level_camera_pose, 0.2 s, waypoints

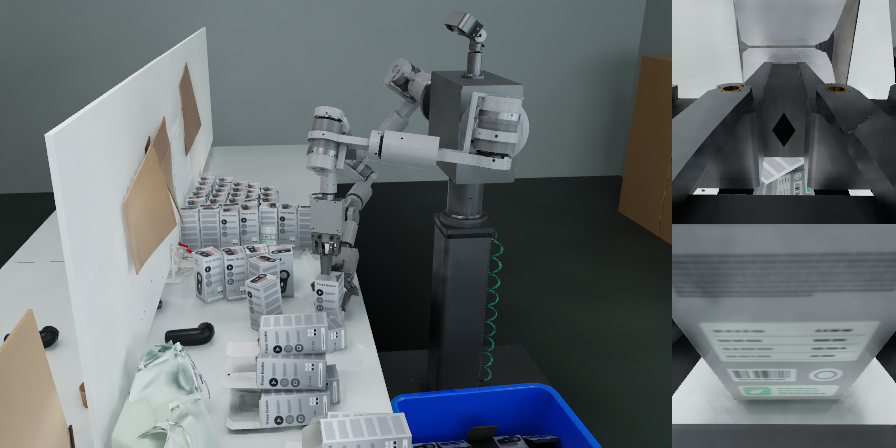R -17 883 1709, -21 53 -82, -97 1 26, 69. L -28 751 1688, -3 100 -9, 97 1 -26, 0. Camera 935, 0 34 94, 100 0 0
R496721677479553418403501526069 L493688672497600491597501474000

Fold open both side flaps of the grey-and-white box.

R496721677479553418403501526065
